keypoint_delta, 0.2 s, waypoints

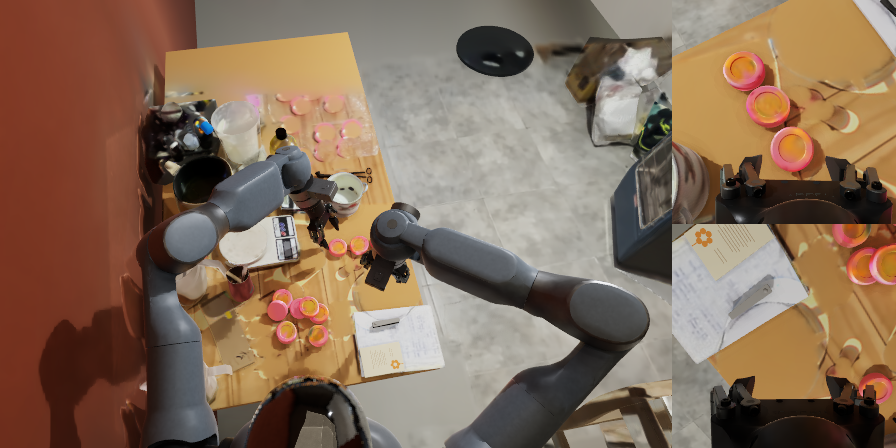R 122 1006 429, 3 99 15, -91 -4 42, 74. L -4 1090 575, 32 94 -13, -38 0 -92, 67. Camera 1146, 0 87 50, 100 -1 0

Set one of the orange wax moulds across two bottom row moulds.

R448510503487503462495501494 L494482502501500497504500505
